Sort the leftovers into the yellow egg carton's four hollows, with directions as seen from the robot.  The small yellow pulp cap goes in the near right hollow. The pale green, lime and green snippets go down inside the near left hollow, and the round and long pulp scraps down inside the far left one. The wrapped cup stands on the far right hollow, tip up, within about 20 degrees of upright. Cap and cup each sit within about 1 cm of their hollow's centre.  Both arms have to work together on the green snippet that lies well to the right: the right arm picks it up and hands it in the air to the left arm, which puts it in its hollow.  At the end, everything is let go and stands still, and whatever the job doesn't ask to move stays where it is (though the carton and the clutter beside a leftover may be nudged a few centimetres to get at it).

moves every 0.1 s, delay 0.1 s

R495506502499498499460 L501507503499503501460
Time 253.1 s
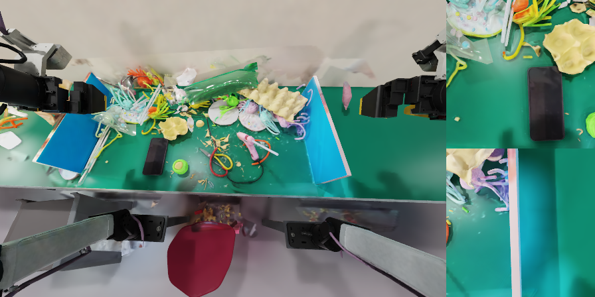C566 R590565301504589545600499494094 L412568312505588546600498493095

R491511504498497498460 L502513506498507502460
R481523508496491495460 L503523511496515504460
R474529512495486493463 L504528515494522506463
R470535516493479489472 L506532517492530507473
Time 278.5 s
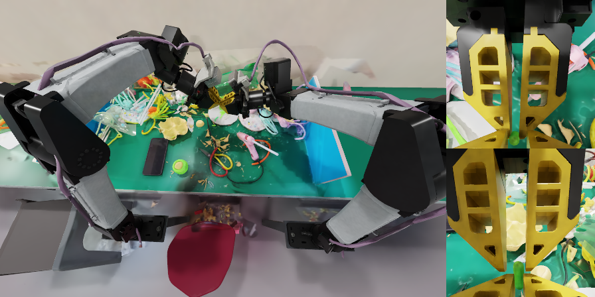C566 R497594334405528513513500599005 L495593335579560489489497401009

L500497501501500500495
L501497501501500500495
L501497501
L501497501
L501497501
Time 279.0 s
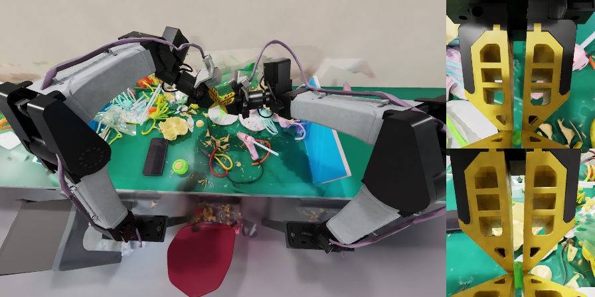C566 R497594334405528513513500599005 L495594335579560489489496401005

L501497501501500500506
L500497501
L500497501
L500498501
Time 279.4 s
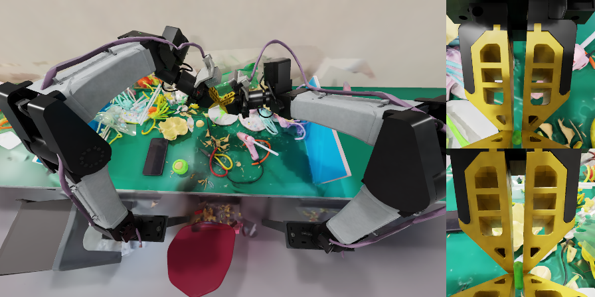C566 R497594334405528513513500599005 L495594335579561489489496401005

hold
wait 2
R501500499499500500525
R501501499499500500525
R500500500500500500515
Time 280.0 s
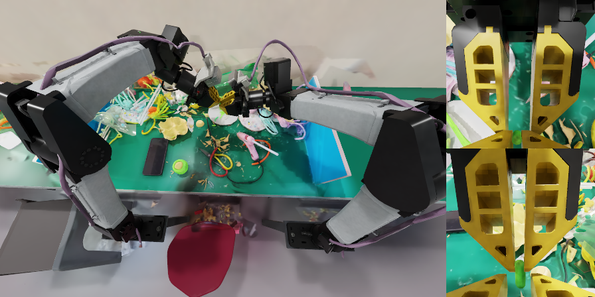C566 R497594334405528513513500599021 L495593336579561490489497401005

R500500500 L500502498
L500502498
L500502498
L499502498
L499502498
R507498499 L493498499
R514496499 L487493500
R530492498 L471491500499499501500
R542486496 L458490499500498503500
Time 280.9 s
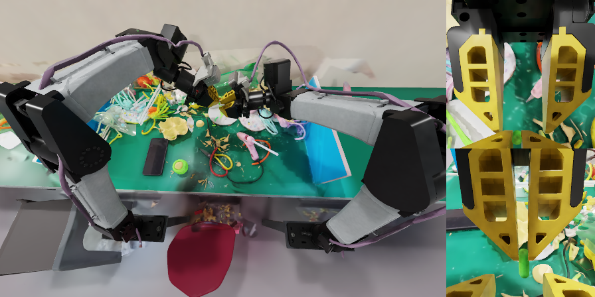C566 R498595333405529512513501599029 L493592336579561490489497401005

R559479495500506498500 L451501495498492513500
R567475491500512495500 L451508490496488523500
R569477488498520491500 L453515485495484531500
R567481489496526488500 L454518484494481536500
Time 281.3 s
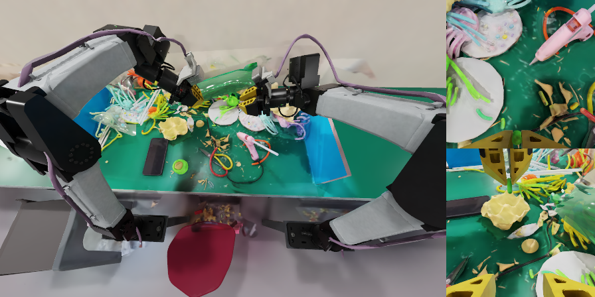C566 R516590333407531521523502597029 L479595337572569494499493400005

R564488493495530486500 L453522486493478539500
R564494496494531486500 L452524488492477540500
R557499498493526488500 L450525488492476541500
R551501499493521491500 L447525487493475542500
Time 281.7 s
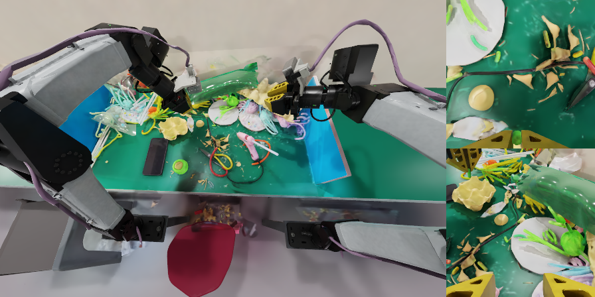C566 R535583329420541544547498588029 L468602334546589499520489403005

R540503499494514494500 L445524486494476539500
R531502498495508496500 L444523486495478537500
R521498497498504497500 L448523488497484528500
R516494498500502497500 L452523490499489520500
